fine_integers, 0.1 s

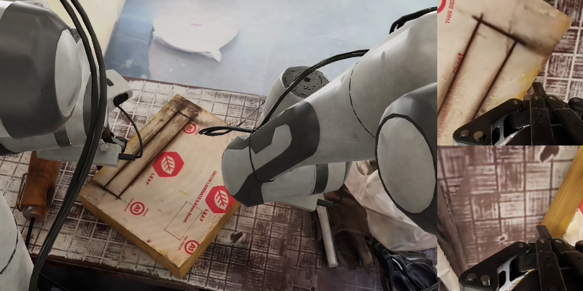R 411 3 46, 3 15 -99, 6 99 15, 0. L 413 315 46, -2 -1 -100, -4 100 -1, 0. Camera -107 -12 965, 55 9 -83, 17 -99 0
41064,300,4636,1019,31076,2396,0,41277,31506,4558,669,-31186,134,0

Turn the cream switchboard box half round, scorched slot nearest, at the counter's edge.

44759,817,4222,650,31389,2227,0,37174,30093,5259,410,-31444,-13,5
